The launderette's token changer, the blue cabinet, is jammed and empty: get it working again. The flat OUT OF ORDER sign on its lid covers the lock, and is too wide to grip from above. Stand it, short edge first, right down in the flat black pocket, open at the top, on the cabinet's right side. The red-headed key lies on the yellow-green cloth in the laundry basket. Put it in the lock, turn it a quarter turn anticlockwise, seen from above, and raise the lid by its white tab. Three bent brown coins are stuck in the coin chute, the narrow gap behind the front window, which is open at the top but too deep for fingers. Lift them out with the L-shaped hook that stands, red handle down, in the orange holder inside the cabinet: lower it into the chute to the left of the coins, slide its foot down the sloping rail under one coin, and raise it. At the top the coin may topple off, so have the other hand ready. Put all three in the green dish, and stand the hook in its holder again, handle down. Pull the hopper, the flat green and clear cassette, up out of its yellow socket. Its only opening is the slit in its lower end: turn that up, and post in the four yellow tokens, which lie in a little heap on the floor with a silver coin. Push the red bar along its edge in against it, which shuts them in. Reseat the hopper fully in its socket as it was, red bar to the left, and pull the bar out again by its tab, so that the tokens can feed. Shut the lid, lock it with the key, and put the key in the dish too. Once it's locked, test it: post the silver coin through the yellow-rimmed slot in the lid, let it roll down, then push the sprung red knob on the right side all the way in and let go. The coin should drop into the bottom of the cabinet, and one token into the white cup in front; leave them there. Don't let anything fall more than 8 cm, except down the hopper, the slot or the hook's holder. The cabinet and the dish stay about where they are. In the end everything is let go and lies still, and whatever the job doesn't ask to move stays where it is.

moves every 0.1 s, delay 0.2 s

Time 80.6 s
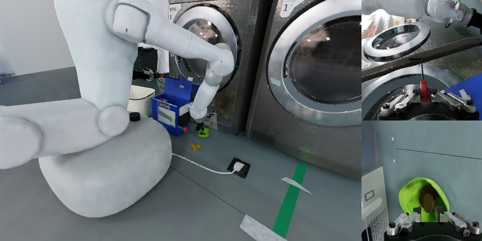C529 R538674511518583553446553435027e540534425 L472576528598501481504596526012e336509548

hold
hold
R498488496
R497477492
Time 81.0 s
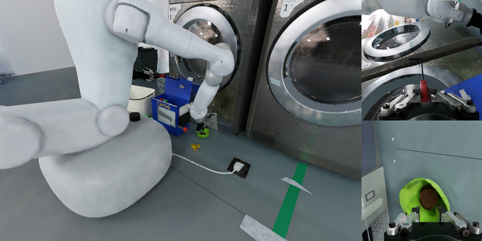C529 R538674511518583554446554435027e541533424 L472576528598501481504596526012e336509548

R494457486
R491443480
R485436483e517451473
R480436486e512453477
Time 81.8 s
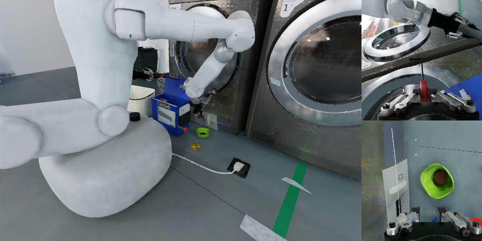C529 R530632502519582554446554435027e550505406 L472576528598501481504596526012e336509548

R477435497504493511500
R476436498505490517500e490464449
R485441500506489520500e488474451
R486448502507488522500
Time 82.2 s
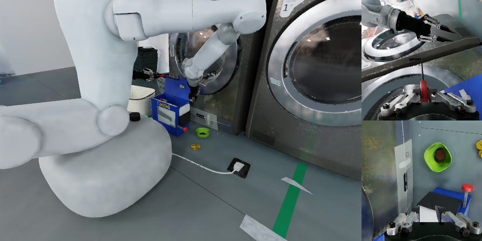C529 R519605501499582557445548431027e549493391 L472576528598501481504596526012e336509548

R493456503507489522500
R494457506507489522500
R495458508507488522500
R495458509507488522500
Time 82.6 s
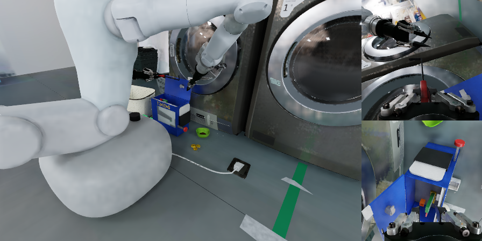C529 R510586501460569560445535424027e546488380 L472576528598501481504596526012e336509548

R491471512506490518500
R487482516505492513500
R485497513502495507500e506511519
R489505512e504511511
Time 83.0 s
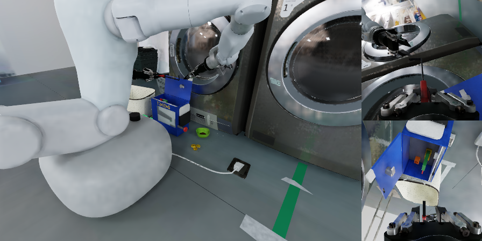C529 R505573506434549557449527418027e547489385 L472576528598501481504596526012e336509548

R494504507
R498500504
R501500501
hold
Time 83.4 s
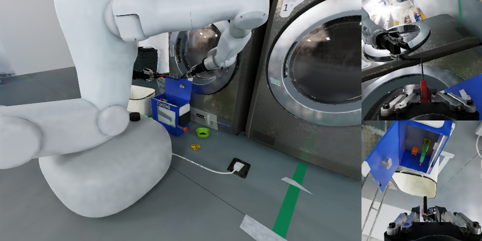C529 R502574508432548556450526417027e549491390 L472576528598501481504596526012e336509548

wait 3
R494504505
R489508509
R483512513
R479513515
R482511512e502510512
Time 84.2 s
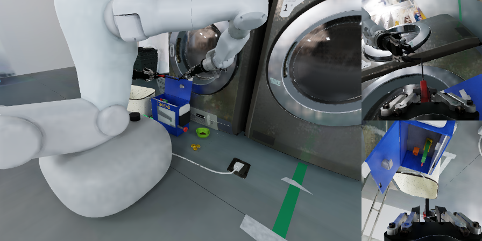C529 R499577512433548557449526418027e549493393 L472576528598501481504596526012e336509548

R486507508e501510507
R493502505
R497499502
hold
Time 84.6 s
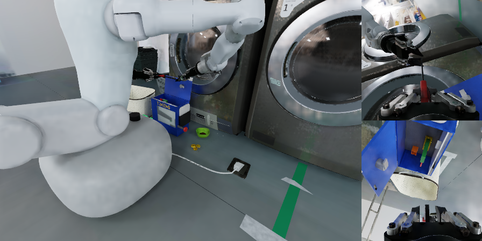C529 R494580516433548556450526418027e550495397 L472576528598501481504596526012e336509548

hold
R499500500500501500473
R499500500500501500473
R499500499500500500483
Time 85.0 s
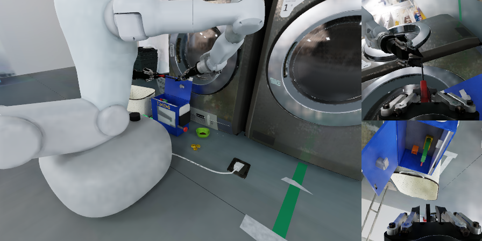C529 R494580516433548557449526418017e550495398 L472576528598501481504596526012e336509548

R500500499500500500495
R500500499500500500495
R500500499500500500495
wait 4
L500500501500499500519
L500500501500499500519
L500500500500500500516
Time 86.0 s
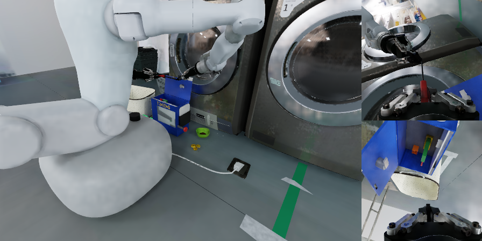C529 R493580516433548557449526418006e550495397 L472576528598500481505596526013e336509548

L500500500500500500505
hold
hold
hold
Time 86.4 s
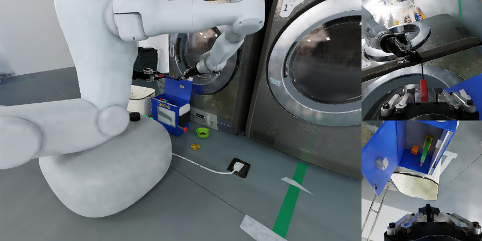C529 R493580516433548557449526418006e550495397 L472576528598500481504596526029e335509547

L488500502
L477500504
L465504509504501506500
L460506511509503511500
R500500501496503502495 L469504516515503515500
R500500501493506505495 L481505514518503517500
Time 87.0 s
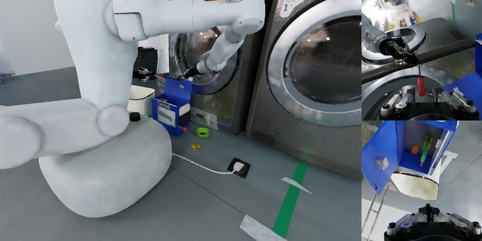C529 R493580516433548557449526418006e550495397 L459578531597510479497595532029e326504541

R499500499486511511495 L484501515519501517500
R500501498479516515495 L481504516518499518500
R496501503477518517495 L479506518518495518500
R491501508477519518495e500506502 L479508520518493517500
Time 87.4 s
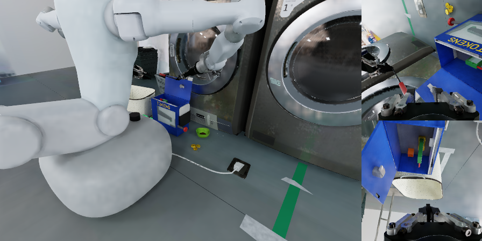C529 R494580516435550558434501425006e550495397 L449583538589542485472579555029e313498528

R488502511477519518495e501509506 L487518520517493517500
R486500514478519519495 L497527523517493517500e511499516
R485500515478519519495 L512530518518499517500e527506536
R484502514478519519495 L521532512518504518500
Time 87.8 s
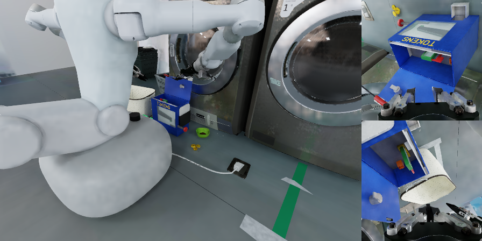C529 R490581520439553559421459455006e550497398 L442593550574566510446551567029e310498525

R484501514479520519495 L522523507516507515500
R484502514479520519495 L516516504514509512500
R484502514479520519495 L509510505510506508500
R484501515479520519495 L507506503506504505500
